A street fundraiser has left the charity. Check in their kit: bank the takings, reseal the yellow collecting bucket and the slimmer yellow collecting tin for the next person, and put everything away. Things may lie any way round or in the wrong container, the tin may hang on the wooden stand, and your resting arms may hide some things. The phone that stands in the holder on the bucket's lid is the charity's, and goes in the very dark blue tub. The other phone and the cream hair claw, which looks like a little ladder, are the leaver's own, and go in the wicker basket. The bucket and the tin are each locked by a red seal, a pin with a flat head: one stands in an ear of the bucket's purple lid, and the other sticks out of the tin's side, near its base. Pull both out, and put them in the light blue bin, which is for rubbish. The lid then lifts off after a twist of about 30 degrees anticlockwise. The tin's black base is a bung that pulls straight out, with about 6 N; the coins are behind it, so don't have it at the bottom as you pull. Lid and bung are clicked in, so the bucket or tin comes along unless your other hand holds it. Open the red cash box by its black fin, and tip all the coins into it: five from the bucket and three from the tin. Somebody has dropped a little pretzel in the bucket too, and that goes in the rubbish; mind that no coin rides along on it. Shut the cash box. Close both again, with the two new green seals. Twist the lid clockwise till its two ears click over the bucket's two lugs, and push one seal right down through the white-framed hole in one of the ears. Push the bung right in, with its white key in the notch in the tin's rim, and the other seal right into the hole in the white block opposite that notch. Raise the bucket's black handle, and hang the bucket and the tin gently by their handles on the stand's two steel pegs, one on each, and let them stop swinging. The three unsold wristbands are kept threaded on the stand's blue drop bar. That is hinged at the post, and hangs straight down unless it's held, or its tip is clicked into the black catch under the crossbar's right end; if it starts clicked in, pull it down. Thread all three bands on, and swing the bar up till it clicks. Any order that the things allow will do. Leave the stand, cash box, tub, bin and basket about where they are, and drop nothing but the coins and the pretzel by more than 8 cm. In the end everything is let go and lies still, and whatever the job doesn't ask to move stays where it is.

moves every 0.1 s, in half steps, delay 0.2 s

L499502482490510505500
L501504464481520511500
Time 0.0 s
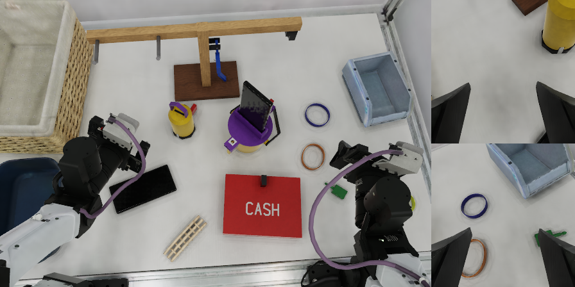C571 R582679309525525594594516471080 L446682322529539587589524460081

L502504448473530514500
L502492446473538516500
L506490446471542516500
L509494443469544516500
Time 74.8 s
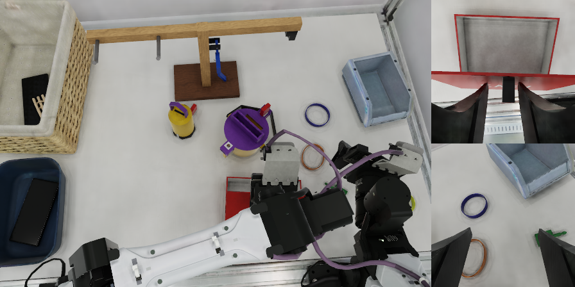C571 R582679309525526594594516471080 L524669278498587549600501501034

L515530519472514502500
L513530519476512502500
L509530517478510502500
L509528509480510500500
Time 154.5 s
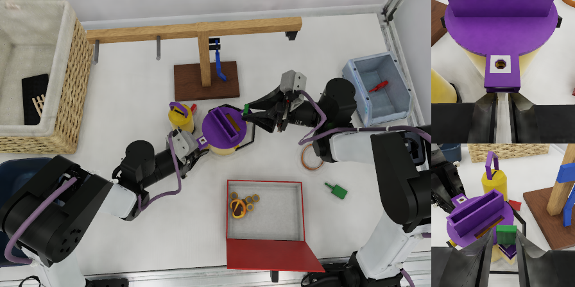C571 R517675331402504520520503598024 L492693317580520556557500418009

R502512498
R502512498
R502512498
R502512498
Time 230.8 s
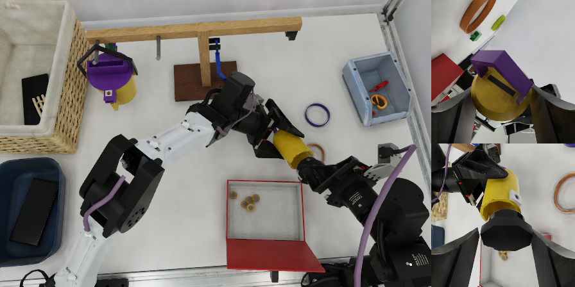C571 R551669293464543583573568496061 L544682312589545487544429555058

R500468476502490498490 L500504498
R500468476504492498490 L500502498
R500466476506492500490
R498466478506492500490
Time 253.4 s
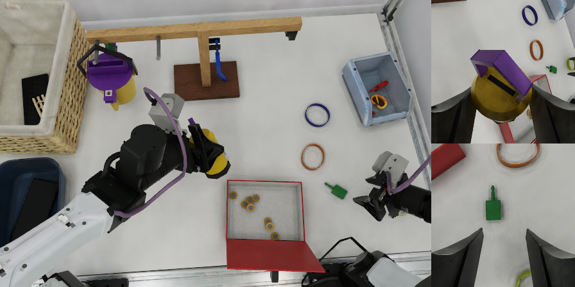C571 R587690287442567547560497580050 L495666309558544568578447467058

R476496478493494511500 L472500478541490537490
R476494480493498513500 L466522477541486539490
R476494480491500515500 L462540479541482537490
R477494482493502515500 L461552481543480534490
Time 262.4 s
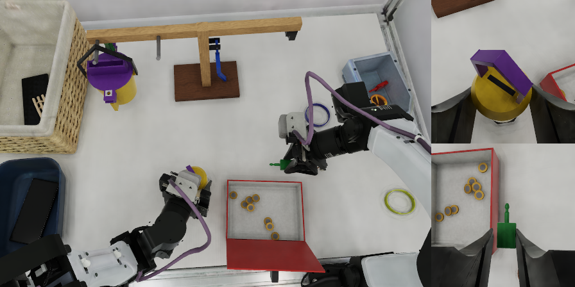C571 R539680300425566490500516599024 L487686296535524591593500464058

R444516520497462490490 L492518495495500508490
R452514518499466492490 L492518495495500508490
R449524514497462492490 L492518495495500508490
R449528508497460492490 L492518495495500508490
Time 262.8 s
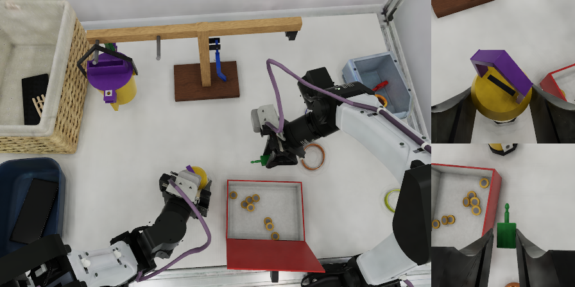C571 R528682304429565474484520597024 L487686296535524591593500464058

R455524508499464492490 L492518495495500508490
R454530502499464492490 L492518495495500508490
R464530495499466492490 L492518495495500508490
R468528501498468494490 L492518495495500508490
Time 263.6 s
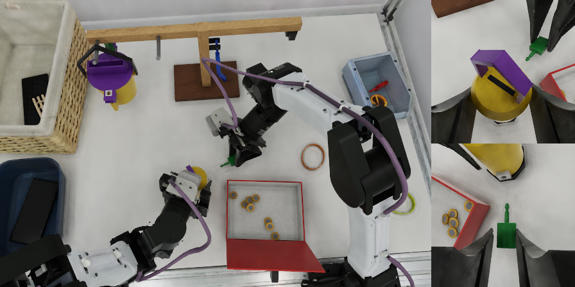C571 R510693307441563450456527586024 L487686296535524591593500464058

R492504495504486494490 L492518495495500508490
R494506498504488494490 L492518495495500508490
R496508496503490492490 L492518495495500508490
R496506496503492492490 L492518495495500508490
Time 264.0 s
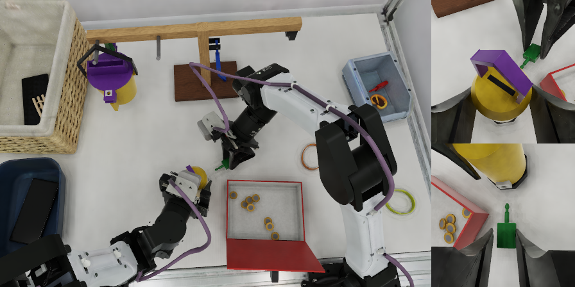C571 R507694305444563446451527583024 L487686296535524591593500464058

R496502496504492494490 L492518495495500508490
R500500498504494494490 L492518495495500508490
R504500502504496494490 L492518495495500508490
R506500504504496494490 L492518495495500508490
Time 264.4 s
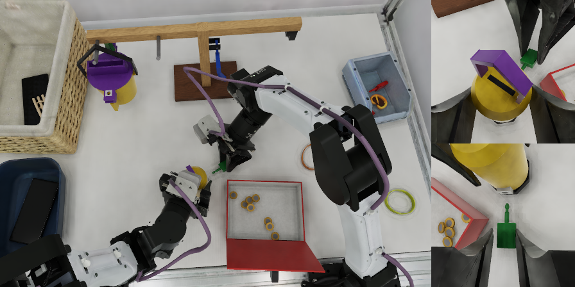C571 R505695304445562445449528582024 L487686296535524591593500464058

R508500505504496494490 L492518495495500508490
R505500506504496494490 L492518495495500508490
R507500507504496494490 L492516495495500508490
R506500504504498494490 L492518495495500508490
R506500502502498494490 L492518495495500508490
R506502498 L492518495495500508490
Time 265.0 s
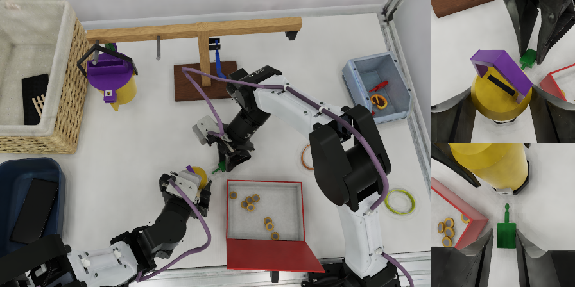C571 R505694304446563445449527582024 L487686296535524591593500464058

R504500498 L492518495495500508490
L492518495495500508490
L492518495495500508490
L492518495495500508490
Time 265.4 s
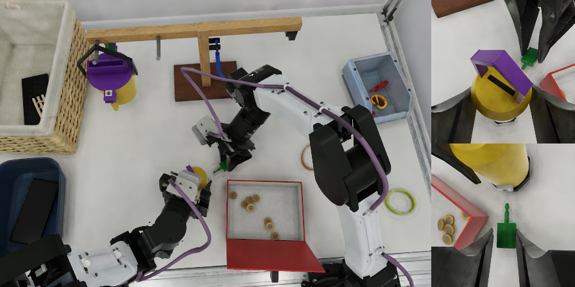C571 R506695304448565445449527581024 L487686296535524591593500464058

L492518495495500508490
R494500496500498498490 L492518495495500508490
R489500493502498496490 L492518495495500508490
R489500491 L492518495495500508490
R489502489502498494490 L492518495495500508490
R489500493504500494490 L492518495495500508490
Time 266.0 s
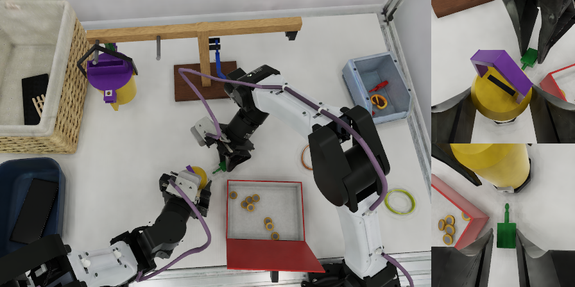C571 R505694304449566445448527581024 L487686296535524591593500464058

R490500497504500494490 L492518495495500508490
R492500501 L492518495495500508490
R496498506 L492518495495500508490
R497496510 L492518495495500508490
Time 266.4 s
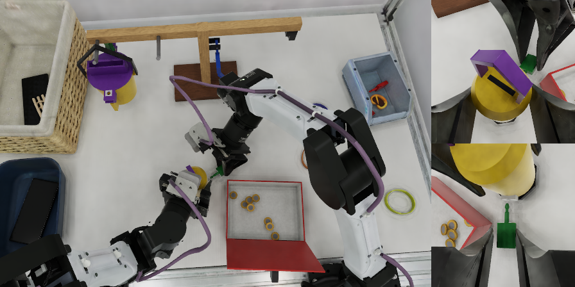C571 R504695301453567443446529579024 L487686296535524591593500464058

R497496510504504502490 L492516495495500508490
R497496510504504502490 L492518495495500508490
R497496508 L492518495495500508490
R498496506 L492518495495500508490
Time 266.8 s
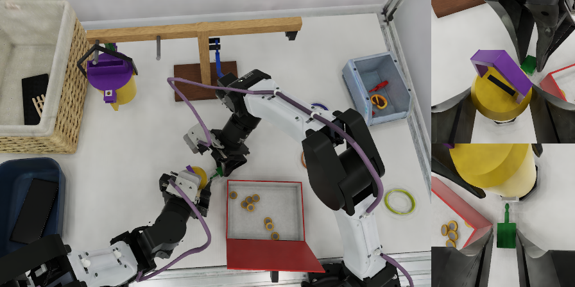C571 R504695301453568444447529579024 L487686296535524591593500464058

R500496504 L492518495495500508490
R502494502 L492518495495500508490
R502494500 L492518495495500508490
R502494500 L492518495495500508490
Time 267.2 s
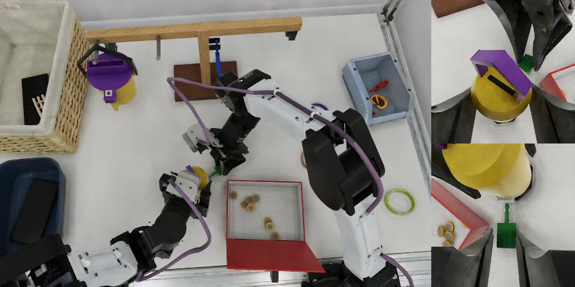C571 R503695302452568445447528580024 L487686296535524591593500464058

R502494500 L492518495495500508490
R502494500 L492518495495500508490
R502494500 L492518495495500508490
R502496498 L492518495495500508490
R502496498 L492516495495500508490
L492518495495500508490
L492518495495500508490
R502504496 L492518495495500508490
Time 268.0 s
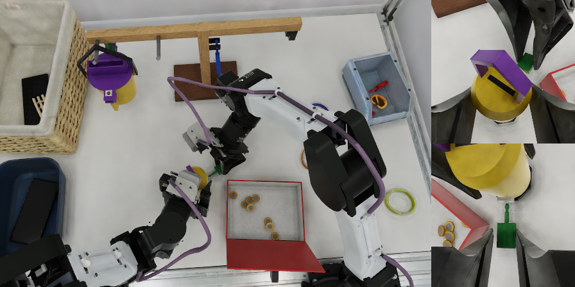C571 R503694302452569446447527581024 L487686296535524591593500464058

R500502496 L492518495495500508490
R500502498 L492518495495500508490
L492518495495500508490
L492518495495500508490
L492518495495500508490
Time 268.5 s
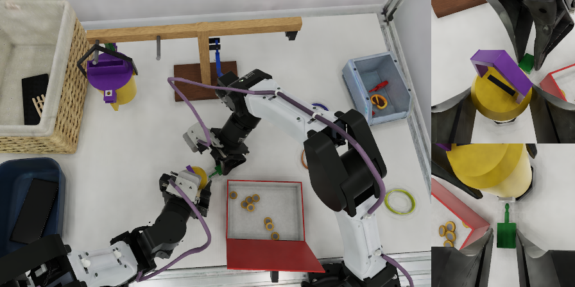C571 R503695302452569445447527580024 L487686296535524591593500464058

R498500500 L492516495495500508490
R494500498 L492516495495500508490
R492500495 L492518495495500508490
R490500495 L492518495495500508490
R488500495500500502490 L492518495495500508490
R488500495 L492518495495500508490
R488500495 L492518495495500508490
R488500495 L492518495495500508490
R488500495 L492518495495500508490
R488500495 L492518495495500508490
R490500495 L492518495495500508490
R492500495 L492518495495500508490
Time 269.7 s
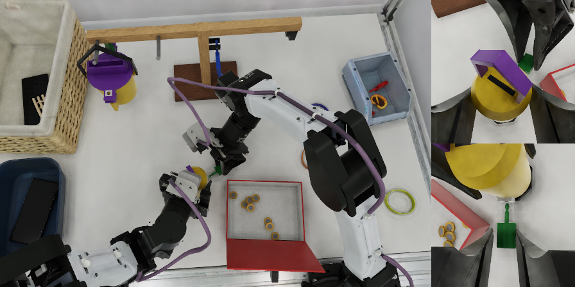C571 R503695302452569445448527581024 L487686296535524591593500464058

R494500496 L492518495495500508490
L492518495495500508490
L492516495495500508490
L492516495495500508490
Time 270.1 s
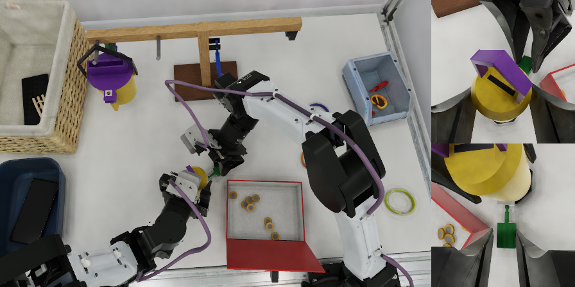C571 R502695301452569445447527580024 L487686296535524591593500464058

L492518495495500508490
R494498498 L492518495495500508490
R489498493 L492518495495500508490
R489498493 L492518495495500508490
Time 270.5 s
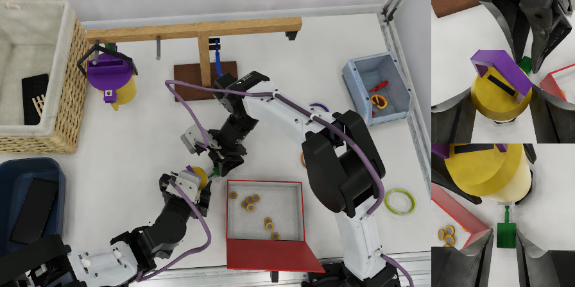C571 R502695301452568445447527580024 L487686296535524591593500464058

R485498493 L492518495495500508490
R485498493 L492516495495500508490
R490498495 L492516495495500508490
R491496493498502498490 L492518495495500508490
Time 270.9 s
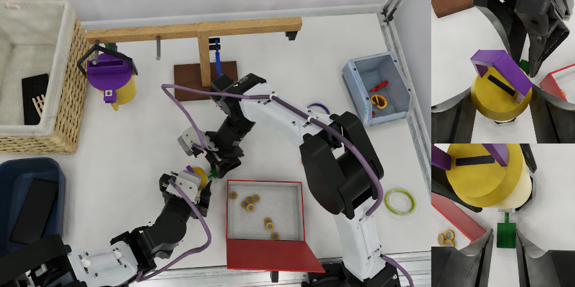C571 R500695300452568445447527580024 L487686296535524591593500464058

R487496491 L492516495493500507490
R485498491 L492516495493500507490
R483496491 L492518495493500507490
R483496491 L492518495493500507490
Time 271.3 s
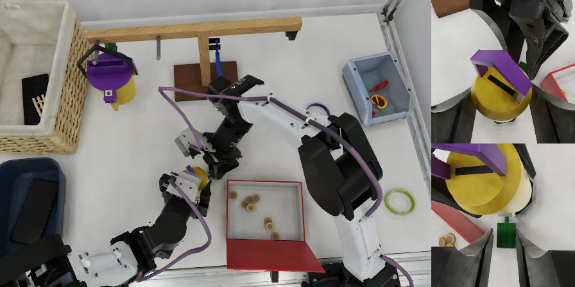C571 R499695299452568445448528581024 L487686296534524591593500465058

R485496491 L492516495493500507490
R490496495 L492518495493500507490
R492496495 L494516496494500505490
R492496495 L494516496494500505490
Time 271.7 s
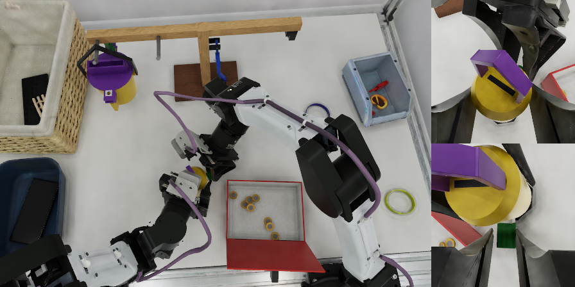C571 R497695298452568445448528581024 L487686296534524591594500465058

R492496495 L494516496494500505490
R492496495 L494516496494500505490
R492496495 L494516496494502505490
R492496495 L494516496494502505490
R494496496 L494516496494502505490
R496496498 L494516496494502505490
R500498500 L494516496494502505490
R502498502500500500514 L494516496494502505490
R504500502500500500514 L494516496494502505490
R519486518500500500513 L494516496494502505490
R537474537 L494516496494502505490
